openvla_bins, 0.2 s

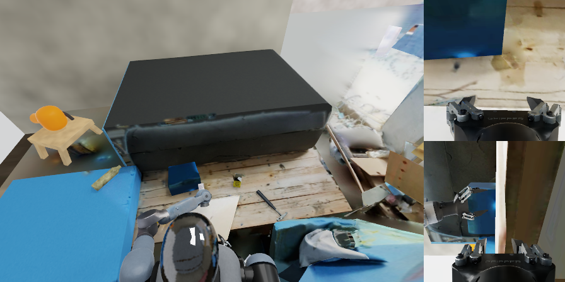R 51 666 1273, -61 -56 56, 4 69 72, 44. L -71 445 1439, -6 31 95, 98 -15 10, 89. Camera 1387, -3 -69 -72

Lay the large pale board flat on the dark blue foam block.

128 128 128 128 128 128 109 112 111 101 152 125 130 217
